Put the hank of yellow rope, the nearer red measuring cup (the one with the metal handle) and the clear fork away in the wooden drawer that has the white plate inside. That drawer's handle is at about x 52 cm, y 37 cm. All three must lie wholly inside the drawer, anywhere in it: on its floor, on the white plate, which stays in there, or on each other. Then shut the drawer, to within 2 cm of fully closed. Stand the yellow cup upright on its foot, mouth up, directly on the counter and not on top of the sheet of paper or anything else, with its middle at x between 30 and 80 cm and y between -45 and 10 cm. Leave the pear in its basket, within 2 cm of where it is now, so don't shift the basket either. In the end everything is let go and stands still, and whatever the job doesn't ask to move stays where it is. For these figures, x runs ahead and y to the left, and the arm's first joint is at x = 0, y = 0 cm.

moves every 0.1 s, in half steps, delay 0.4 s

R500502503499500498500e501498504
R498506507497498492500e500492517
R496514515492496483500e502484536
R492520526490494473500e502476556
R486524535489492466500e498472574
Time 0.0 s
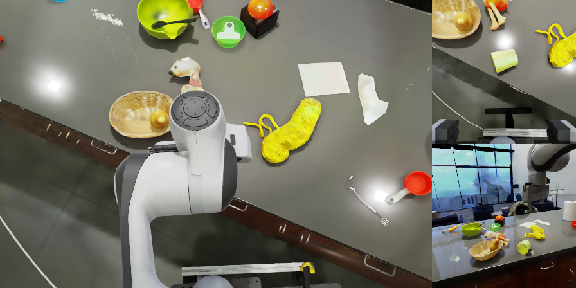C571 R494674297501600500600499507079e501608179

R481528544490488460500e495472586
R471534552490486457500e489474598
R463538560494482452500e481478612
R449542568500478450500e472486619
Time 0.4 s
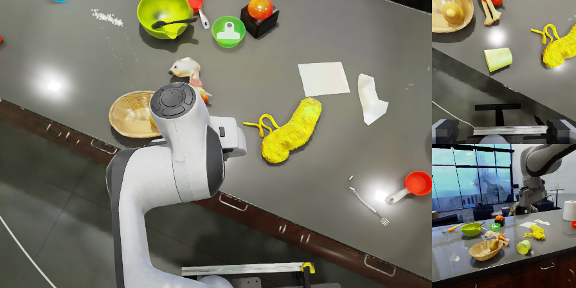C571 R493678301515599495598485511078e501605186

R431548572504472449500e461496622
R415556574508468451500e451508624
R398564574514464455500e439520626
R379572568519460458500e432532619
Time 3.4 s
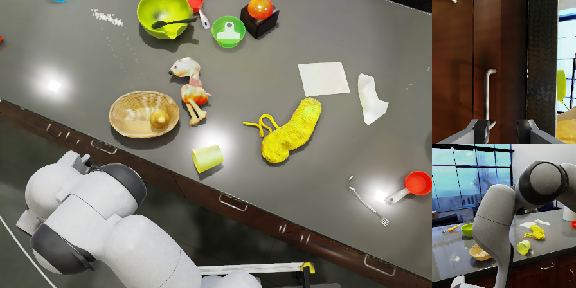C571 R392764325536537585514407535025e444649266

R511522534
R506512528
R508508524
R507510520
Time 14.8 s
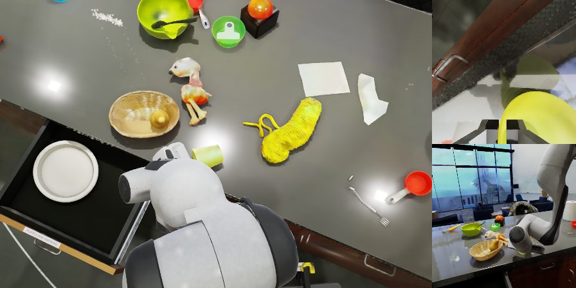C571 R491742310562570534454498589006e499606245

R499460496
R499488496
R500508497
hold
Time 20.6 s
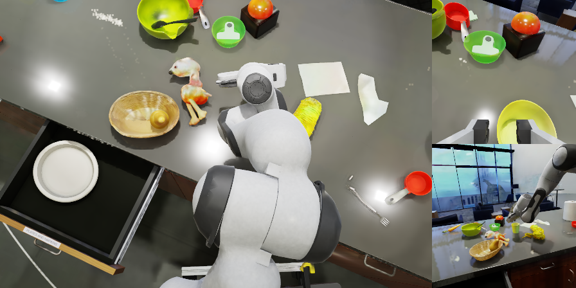C571 R527719384504578562599488508024e520620264

R512502496498506501500e502500499
R543506488495518506500e508498494
R590512473491536512500e516496488
R628516454488554517500e521494482
R651520432487570522500e525492476
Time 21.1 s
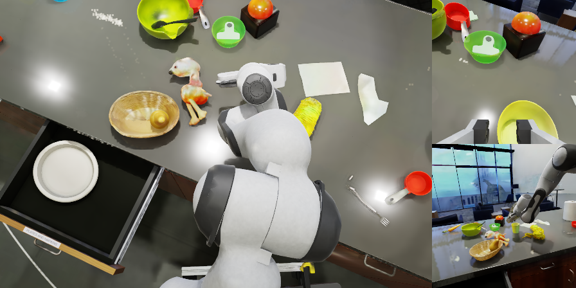C571 R527720384504578562599488508024e520620264

R668522411486582525500e528490471
R678524387486590528500e532490466
R676526365486598531500e531490462
R662524349490602533500e529488458
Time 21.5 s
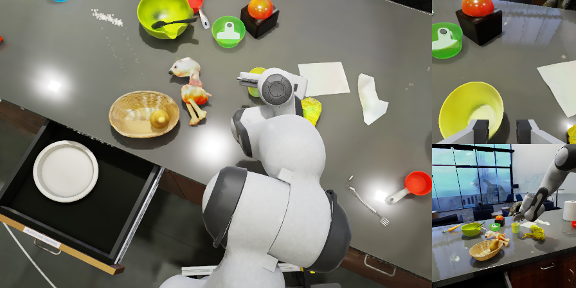C571 R549723376514584553597498476024e524620261

R642520336491604532500e525488456
R620520327491604532500e522488456
R597516330493600530500e520488457
R572512343496594528500e517490460
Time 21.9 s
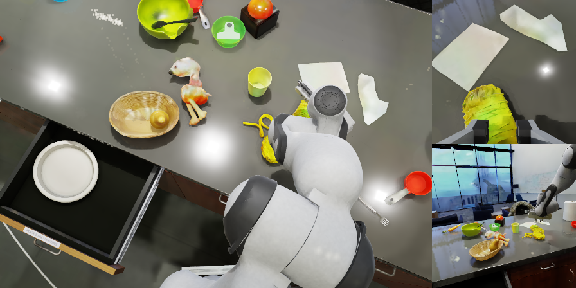C571 R587729351525592529556511418024e530618254

R552510356498586527500e512490463
R535508376498574524500e509492468
R521504404497560520500e505494474
R510502433498544514500e503494480
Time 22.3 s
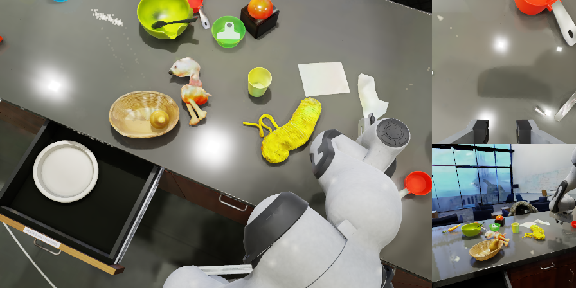C571 R612733314516598507480510403024e536616245

R502500463500526507500e500496487
R497498490502510503500e498496494
R494498502
R495498504
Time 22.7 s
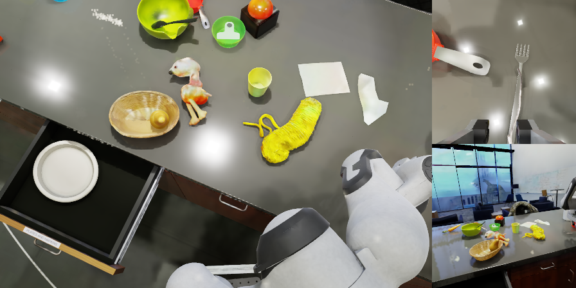C571 R620735289502600500433501426024e538614239

hold
hold
hold
hold
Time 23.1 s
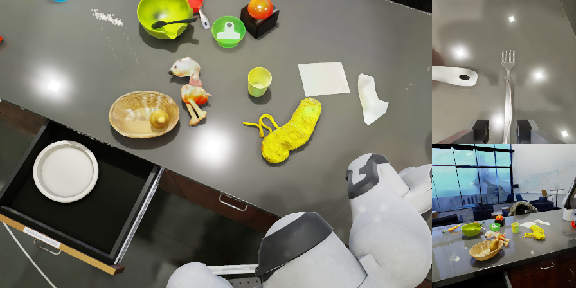C571 R620735286500600500428500431024e538614238

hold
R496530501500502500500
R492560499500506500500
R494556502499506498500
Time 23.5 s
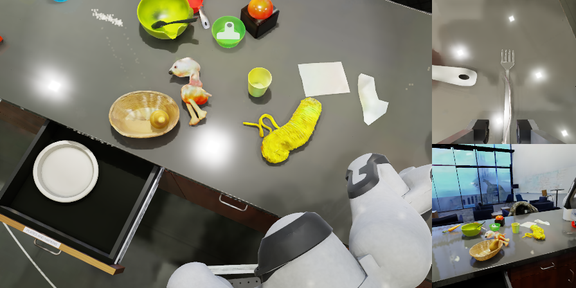C571 R619735286500600500428500431024e539614238

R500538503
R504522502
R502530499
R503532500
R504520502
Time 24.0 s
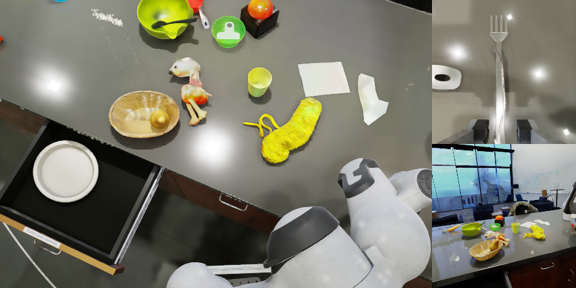C571 R618744286500600500426500433024e542617240

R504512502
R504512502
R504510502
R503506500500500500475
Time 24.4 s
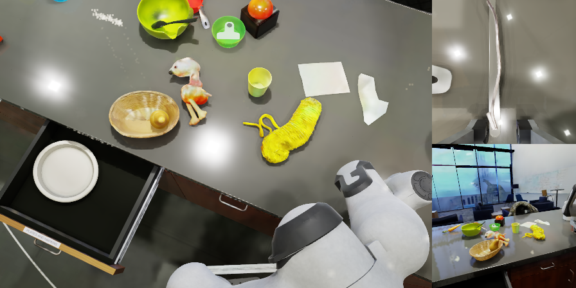C571 R618749286500600500426500433024e544619242

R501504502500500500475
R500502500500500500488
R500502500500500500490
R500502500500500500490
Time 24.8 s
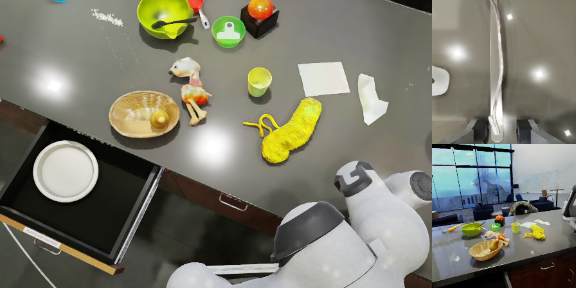C571 R618750286500600500426500433018e545620242

R501502502500500500490
R500488500
R498474501
R494446505
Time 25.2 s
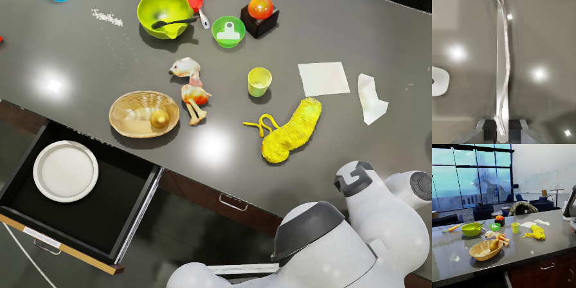C571 R618751286500600500426500433010e545620242

R486428508
R472414516
R462408523
R472446516
R491486504
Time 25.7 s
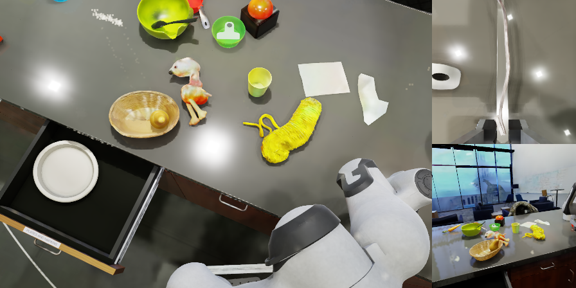C571 R618743287500600500426500433010e541617240

R505514494
R506506501
R502494503
hold
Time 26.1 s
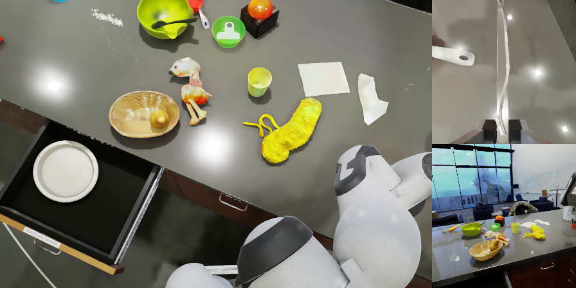C571 R612728290499600500426500433010e531610236

hold
hold
R494500509499496498490e498500504
R473496538500482500490e490498510
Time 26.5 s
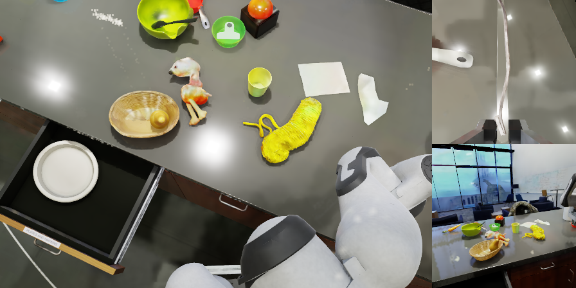C571 R612729290500600500426500433010e532610236

R440490577500464500490e478496517
R403482610501448502490e464492522
R368476631501432502490e452490523
R334472639503420500490e444488522
R300470640503410500490e436488518
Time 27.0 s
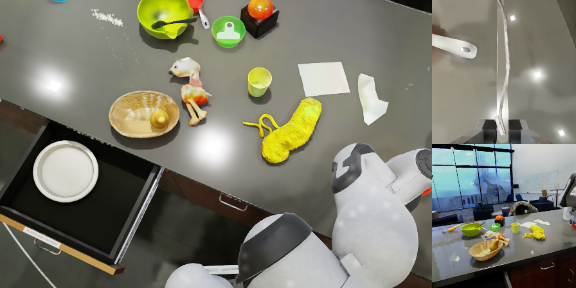C571 R609729295500600500433500426010e531610238

R268468627501402502490e431486512
R245468606501396502490e429488506
R227466579501392502490e428488497
R214466545501388502490e428488487
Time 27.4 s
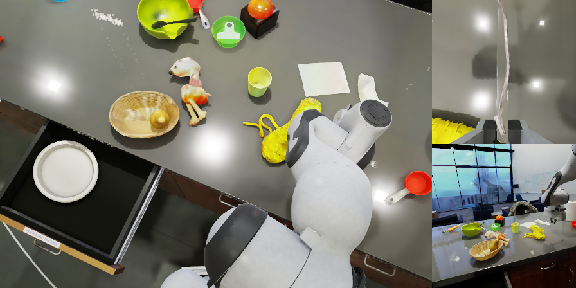C571 R578724324499600501482501402010e521608243

R210466510501388502490e430488477
R219468475500390500490e438488471
R235470446500394500490e446490465
R260472423500400500490e457492462
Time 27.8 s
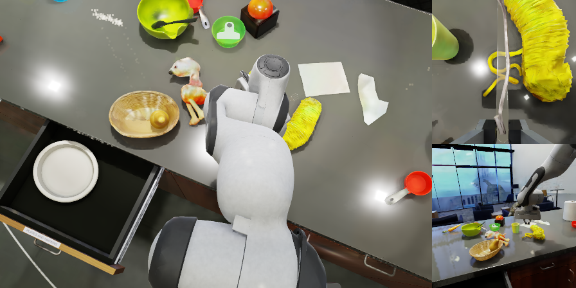C571 R522717345499600500560501420010e506606243

R290474407500408500490e467492460
R324480399500418500490e476494461
R355482404500430500490e482494466
R391486414500442500490e487496470
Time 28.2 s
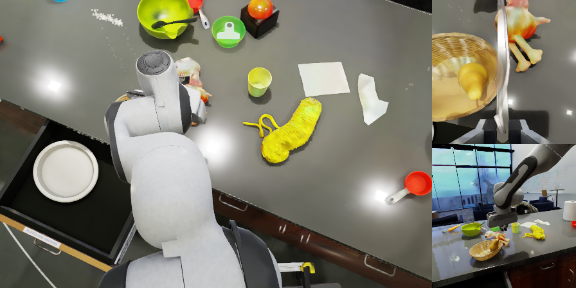C571 R462711338499600500600501491010e493604238

R426488435500458500490e493496478
R462494463500478500490e496498485
R489498486500492500490e501498494
hold
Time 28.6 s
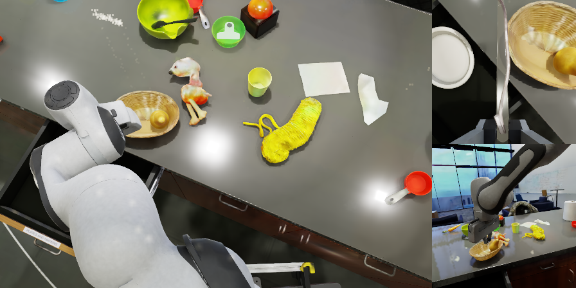C571 R425707317500600500588500548010e487602231

hold
hold
hold
hold
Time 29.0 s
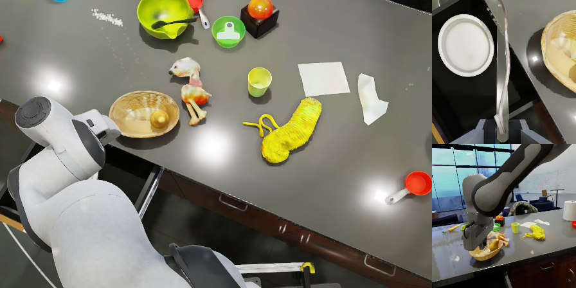C571 R418705310501600500579499561010e486602228

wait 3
R483524498
R465548496
R458560497
R460556500
R460550500
R459550496
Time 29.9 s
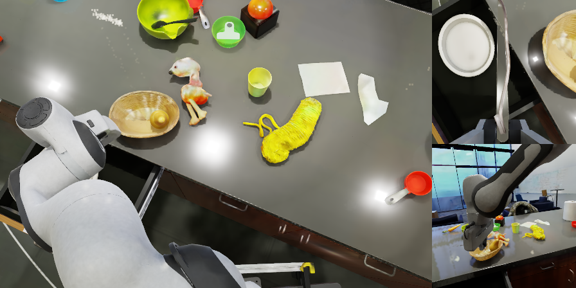C571 R416708310500600500579500561010e485602229

R459556498
R461554502
R460552500
R459554498
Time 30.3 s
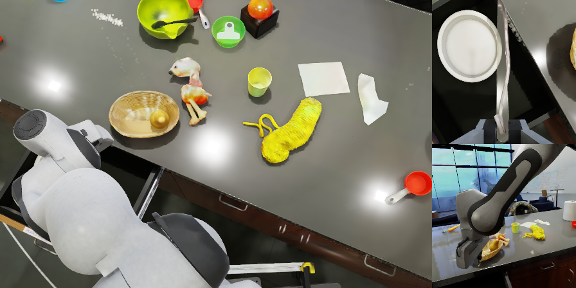C571 R408720308500600500579500561010e480606239

R460552500
R462552499
R459554498
R459554498
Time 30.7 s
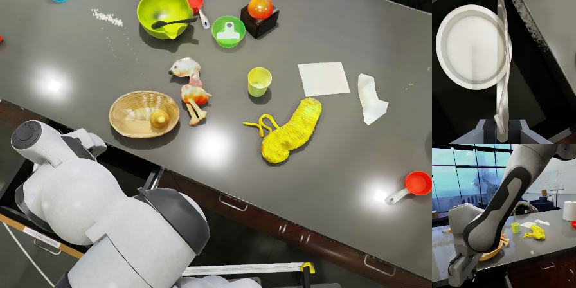C571 R400731307500600500579500561010e474611247

R460552500
R460554500
R460554500
R460552497
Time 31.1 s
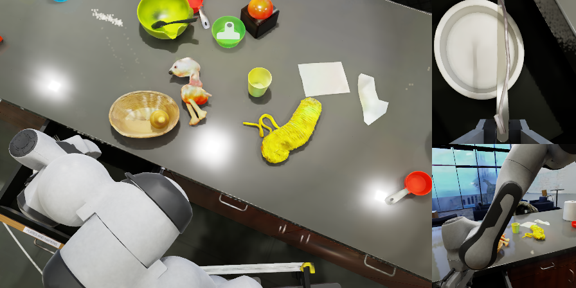C571 R392742306500600500579500561010e467618254

R464556499
R470558503
R471560502
R480564500
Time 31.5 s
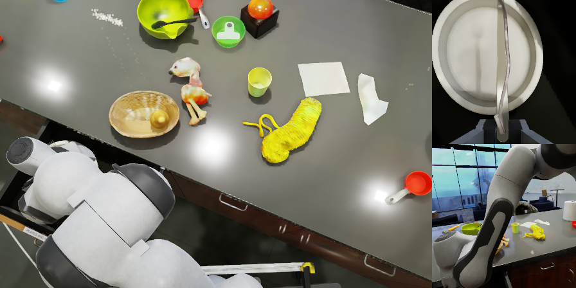C571 R384753305500600500579500561010e460626259

R490566503
R498552504
R495542504
R497534502
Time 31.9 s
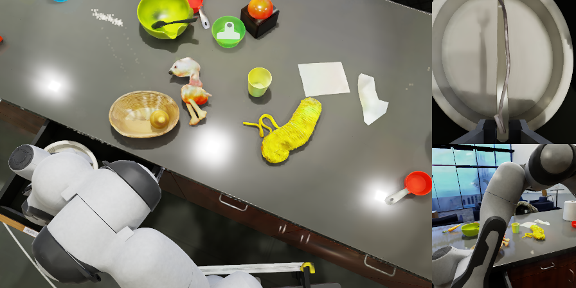C571 R378765304500600500579500561010e453635263

R497532502
R498530501
R497516502
R497510502
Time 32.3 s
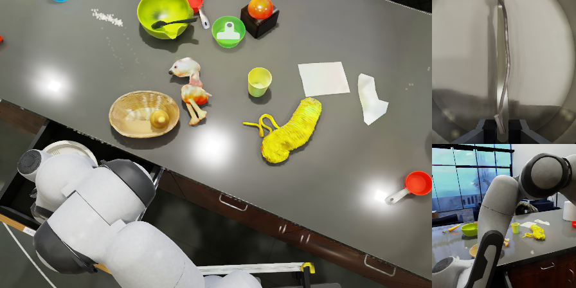C571 R378775305501600500579500561010e449642266

R497508502500502500514
R498504501501502502512
R498502501500500500512
hold
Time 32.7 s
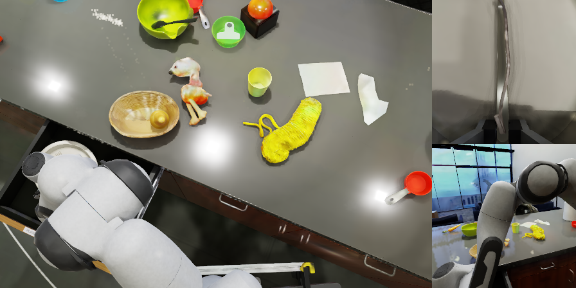C571 R378780305501600500579500561010e448645267

hold
hold
R500486500
R500470500
